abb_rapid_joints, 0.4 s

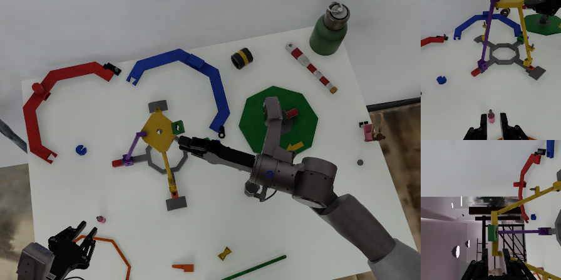R joints 0 27 -26 -106 112 29 -4, 414 28 164, 49 87 0, 0 0 -100, 21. L joints 24 106 45 -124 -53 -36 14, 303 256 80, 69 -57 -45, -65 -76 -4, 19. Camera 156 33 960, 31 -6 -95, -21 -98 0
T_ROB_R: MoveAbsJ [0.2,27.0,-25.5,-106.0,112.5,28.9,-3.7], vmax, fine, tool0;
T_ROB_R: g_MoveTo 21.3;
T_ROB_L: MoveAbsJ [24.3,106.2,45.4,-124.4,-52.9,-36.3,13.6], vmax, fine, tool0;
T_ROB_L: g_MoveTo 18.8;

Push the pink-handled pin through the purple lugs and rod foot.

T_ROB_R: g_MoveTo 22.2;
T_ROB_L: MoveAbsJ [25.6,104.9,41.0,-119.1,-57.6,-33.3,2.2], vmax, fine, tool0;
T_ROB_L: g_MoveTo 19.8;
